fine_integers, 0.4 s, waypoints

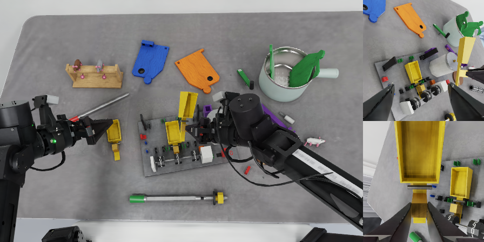R 282 2 192, 33 76 -56, 29 -64 -71, 16. L 269 215 251, 56 -61 -56, -23 -76 61, 56. Camera -1 2 866, 41 4 -91, 2 -100 -3
28240,228,19220,-22075,-1538,-5453,1573,26943,21515,25122,22936,-135,8235,5571

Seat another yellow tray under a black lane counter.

30258,106,13373,-27408,-2205,-3932,0,25320,32031,21853,28076,780,9357,5606
